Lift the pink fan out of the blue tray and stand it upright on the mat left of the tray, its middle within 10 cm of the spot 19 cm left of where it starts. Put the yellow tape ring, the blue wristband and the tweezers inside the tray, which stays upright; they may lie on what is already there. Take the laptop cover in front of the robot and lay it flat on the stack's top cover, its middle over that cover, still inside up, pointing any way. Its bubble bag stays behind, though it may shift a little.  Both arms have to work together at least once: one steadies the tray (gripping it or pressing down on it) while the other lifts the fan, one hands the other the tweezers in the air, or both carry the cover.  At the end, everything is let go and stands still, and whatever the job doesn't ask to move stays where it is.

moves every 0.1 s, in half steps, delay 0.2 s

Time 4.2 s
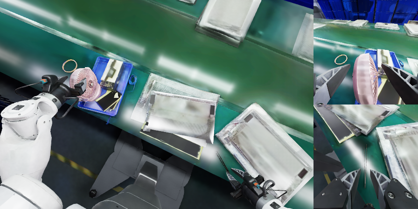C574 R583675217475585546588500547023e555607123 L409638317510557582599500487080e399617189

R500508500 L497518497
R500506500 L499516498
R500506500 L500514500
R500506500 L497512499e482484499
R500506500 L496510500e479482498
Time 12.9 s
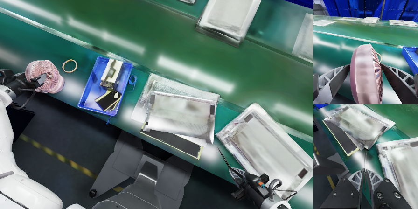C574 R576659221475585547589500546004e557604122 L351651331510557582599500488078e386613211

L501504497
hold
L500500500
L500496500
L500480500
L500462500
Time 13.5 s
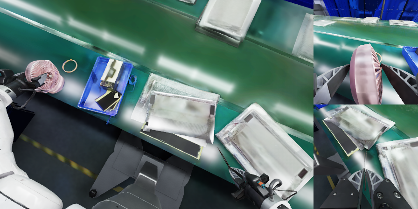C574 R576659221475585547589500546004e557604122 L352651331510557581599500488079e386613211

L499438503501500502500
L501424502500498500500
L512422517496488502500
L522428530495480502500
L528442534496482502500
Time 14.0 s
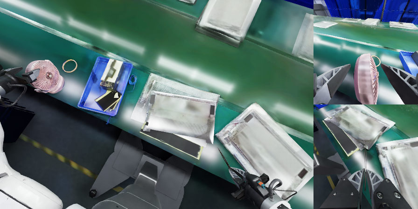C574 R576659221475585547589500546004e557604122 L351638331505560580600500494079e385612212

L524462529496482500500
L514482518499490498500
L509488511e497496503
Le493492494
hold
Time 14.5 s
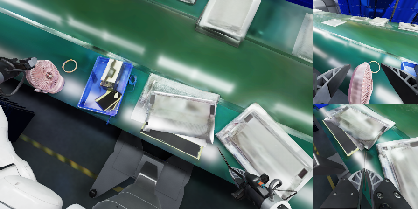C574 R576659221475585547589500546004e557604122 L356629336496562578600500506079e386614218

hold
L504502505e499498503
L516510517502502499500e500500509
L533518536503504497500e502500519
L549526553503506492500e502500530
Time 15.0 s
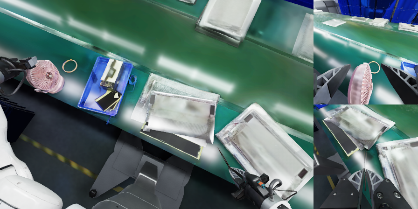C574 R576659221475585547589500546004e557604122 L357630338496562579600500505079e386613218

L563532564503506492500e504500538
L573540571502504490500e503500542
L581544574502502490500e505498546
L578550573502500490500e507496550
L575556567498496490500e507492551
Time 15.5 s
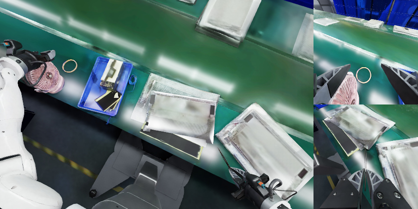C574 R576659221475585547589500546004e557604122 L373639354503559581600492502079e387613227

L565560559494490492500e506488554
L555562550493486494500e505486552
L538568536489482496500e507484550
L519570522487480499500e505482546
L500566511486476502500e504480544
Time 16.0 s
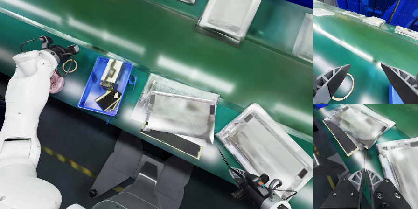C574 R576659221475585547589500546004e557604122 L387652368500561579598486512079e388611238

L484562498485472505500e504480538
L473556488484472507500e504480533
L463548481484474509500e502480530
L459538476486476508500e502482523
L459530476488478507500e500484520
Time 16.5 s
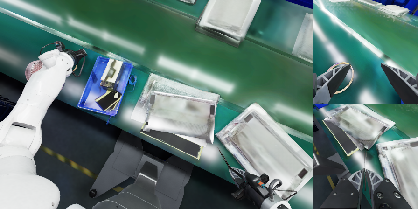C574 R576659221475585547589500546004e557604122 L384668368480571568593491537079e389606248

L468520481490484507500e500488515
L479510487493490505500e500494509
L491502495e499498503
hold
hold
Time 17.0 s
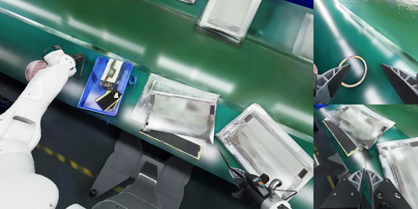C574 R576659221475585547589500546004e557604122 L376674363467574558587500550079e389603252

hold
hold
hold
hold
L499502498500500500460
L499502498500500500460
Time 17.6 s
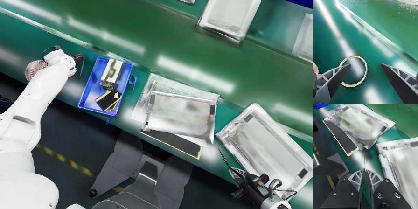C574 R576659221475585547589500546004e557604122 L376674363466575558586500550079e389603252

L500500500500500500460
L501500502500500500475
L500500500500500500488
hold
hold
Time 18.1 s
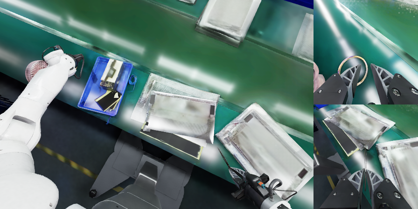C574 R576659221475585547589500546004e557604122 L376674363466574558586500550022e389603252

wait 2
L503504501
L504508500
L502506499
L502506499
L500508500
L502512499
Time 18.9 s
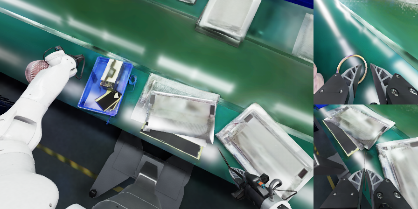C574 R576659221475585547589500546004e557604122 L376675363466574558586500550022e390604252

L502510499
L502510499
L500506500
L500508500
L500508500
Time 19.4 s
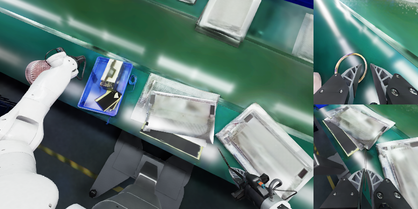C574 R576659221475585547589500546004e557604122 L377677363466575557586500550022e391604253

L500510500
L501510502
L500510500
L500506500
hold
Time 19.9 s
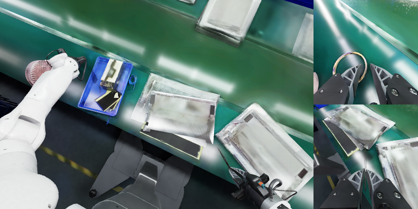C574 R576659221475585547589500546004e557604122 L377679363466575557586500550022e391605253

hold
hold
L500502500500500500478
L500502500500500500478
L500500500500500500491
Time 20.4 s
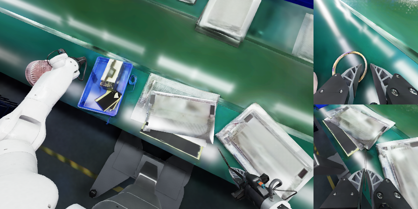C574 R576659221475585547589500546004e557604122 L377680363466575557586500550016e392605253

hold
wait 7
L500496500
L500478500
L499462498
L515446485502504499496
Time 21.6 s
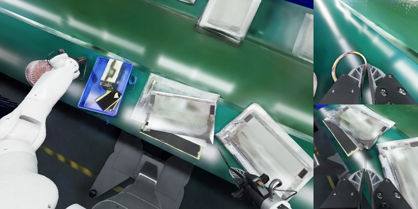C574 R576659221475585547589500546004e557604122 L377679363466575557586500550005e391605252

L534442468500508500496
L546436451501512502496
L556432443501514502496
L559432439499514503496
L559434439498514501496
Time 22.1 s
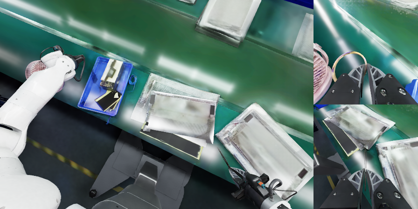C574 R576659221475585547589500546004e557604122 L384664356470574560589499546005e382597246

L559434439500516500496
L559432439501516502496
L553440442499514503496
L552444449500512500496
L538458462499510498496
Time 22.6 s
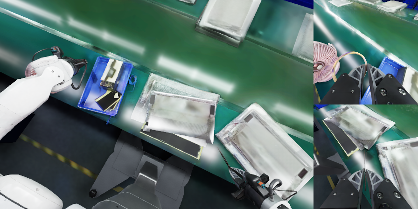C574 R576659221475585547589500546004e557604122 L399646341477574563594500534004e373587236

L526470475501510497496
L510486489
L501496497
hold
hold
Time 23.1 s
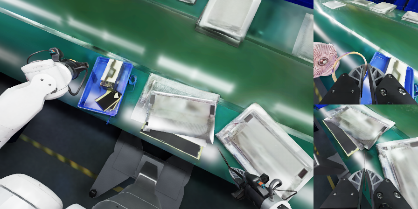C574 R576659221475585547589500546004e557604122 L407639334482574564596499527004e372590230

L498504496e501502497
L499518487499500503496e503514488
L504538474497502503496e508532474
L511556460497506503496e515548459
L520566452496506502496e522556446
L533574442496508500496e531562441
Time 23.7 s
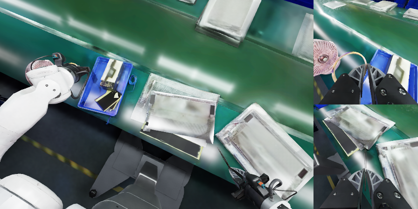C574 R576659221475585547589500546004e557604122 L407644330481574564597502526004e374595226

L548572440497510499496e541566434
L561566434497510499496e550566430
L573556437498510496496e558562433
L582544442499510494496e562556438
L581532447499508494496e565548443
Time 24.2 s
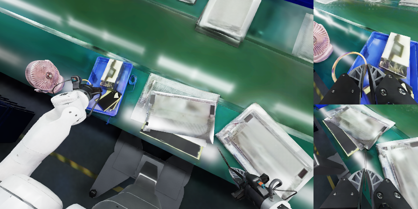C574 R576659221475585547589500546004e557604122 L416660316484575565598504519004e384610210

L577520455500508496496e562540451
L566510467502506495496e553530461
L553504477502504495496e540520472
L534500487e526512484
L515500495e511506495
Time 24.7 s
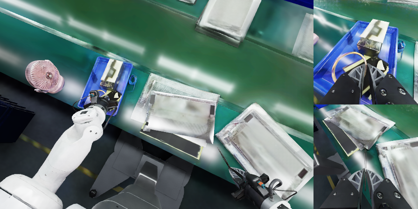C574 R576659221475585547589500546004e557604122 L435666304491574566599501512004e398621197

hold
hold
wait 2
L500504500
L500506500
L500510500
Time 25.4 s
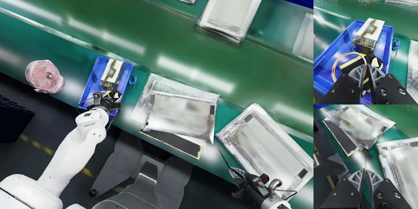C574 R576659221475585547589500546004e557604122 L437666304492574567599500512004e400622196

L500512500
L499512498
L497508499
L497508499
L498510501
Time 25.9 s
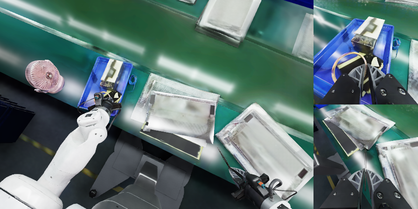C574 R576659221475585547589500546004e557604122 L437668304492574567599500512004e400622196

L500512500
L500510500
L500510500
L498508501
L500504500
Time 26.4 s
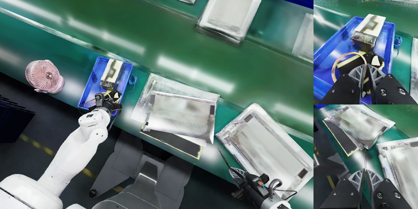C574 R576659221475585547589500546004e557604122 L437671304492574567599500512004e400622196

hold
hold
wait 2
L498500501500500500521
L498500501500500500521
L498500501500500500514
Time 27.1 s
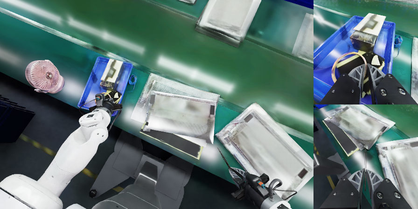C574 R576659221475585547589500546004e557604122 L437671304492574566599500511009e400622196

hold
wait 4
L501500497
L502482499
L502464499
L514444511504498500500
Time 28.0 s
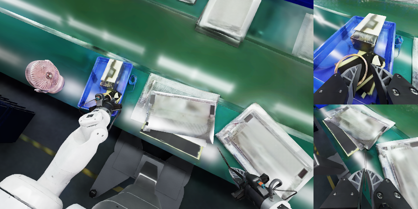C574 R576659221475585547589500546004e557604122 L437671303492574566599500511023e400622196

L528436523506496499500
L535448526506496499500
L533462525506498499500e511516539
L519482513e496504526
L507492506
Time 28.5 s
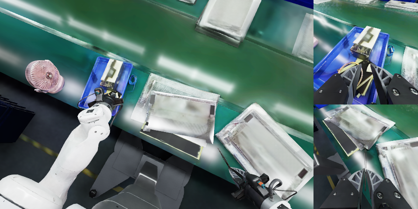C574 R576659221475585547589500546004e557604122 L442659307490572568599500514023e405626200

hold
hold
L511498504501500497500e501502506
L540502515502504495500e499506529
L576510528502510490500e497508558
L601514536503516488500e496506585
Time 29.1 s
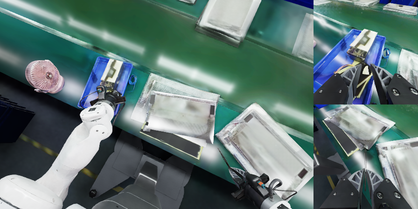C574 R576659221475585547589500546004e557604122 L444658309491572569599499514023e405627205

L605516541503516492500e495500603
L597520541501514497500e495492613
L574522544501510502500e496480615
L544522546503506507500e493470608
L514522546503502512500e492464595
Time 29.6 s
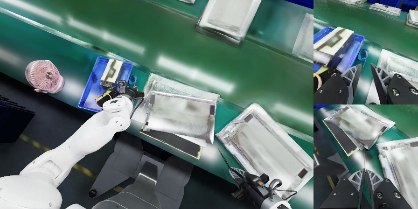C574 R576659221475585547589500546004e557604122 L468663318505571570600491503023e403626226

L491518543504498514500e493462578
L480512539505494511500e495468557
L483506525503496507500e497480534
L491502510e499492513
hold
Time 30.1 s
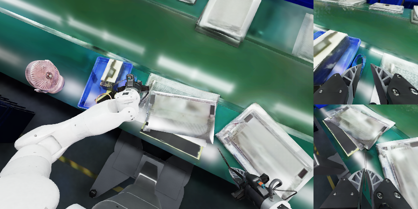C574 R576659221475585547589500546004e557604122 L469667328498569572600499504023e402619246

hold
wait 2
L500506509
L500512515
L500508511
L500506511
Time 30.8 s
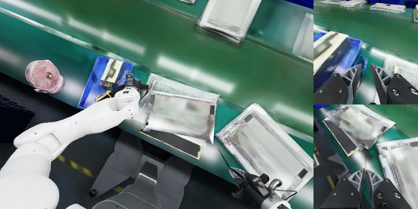C574 R576659221475585547589500546004e557604122 L468668330497569572600500504023e402618248

L501508513
L501508513
L503508512
L503508512
L502508510
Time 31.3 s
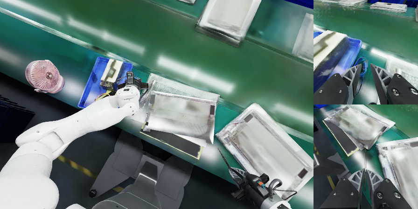C574 R576659221475585547589500546004e557604122 L468671333497569572600500504023e403618249

L501506508
L501506506
L502508505
L502508504
L502508504
